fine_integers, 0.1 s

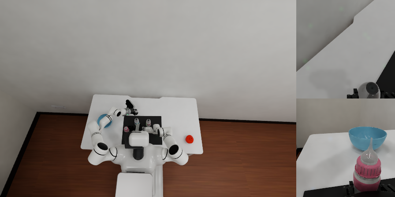R 281 155 47, 9 88 -46, 99 -11 0, 47. L 462 73 108, 37 -41 -83, -76 -65 -2, 43. Camera -120 -47 1480, 47 0 -88, 1 -100 1
28146,15497,4681,-16482,-14799,-10012,4682,46223,7275,10799,25446,-11838,7833,4311

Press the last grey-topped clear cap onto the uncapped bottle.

28146,15380,4491,-16560,-14870,-9953,296,42029,10463,14834,23425,-14536,6475,0
